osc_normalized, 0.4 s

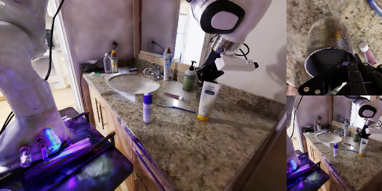R 567 -335 113, 17 32 -93, -79 61 6, 6. Camera -20 -506 325, 66 60 -45, 68 -73 2

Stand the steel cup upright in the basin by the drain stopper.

[0.016, 0.144, 0.114, -0.003, -0.002, 0.001, 1.00]
